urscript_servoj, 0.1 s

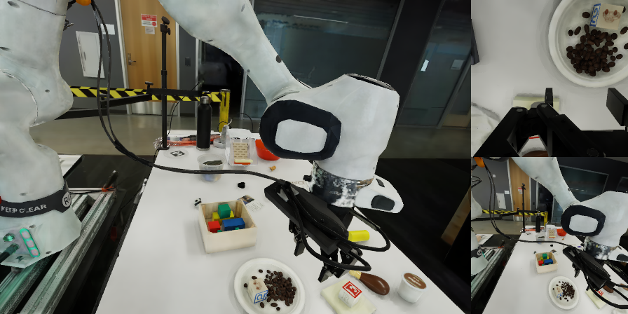R joints -13 24 -8 -112 7 136 -45, 579 -211 105, 0 3 -100, -36 93 3, 61. Camera 351 -505 463, 18 90 -40, 98 -16 9
servoj([-0.2302, 0.4174, -0.1335, -1.9567, 0.1162, 2.3777, -0.7906])
rq_move(81)

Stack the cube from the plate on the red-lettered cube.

servoj([-0.2000, 0.2810, -0.1686, -2.1736, 0.0755, 2.4665, -0.7060])
rq_move(79)
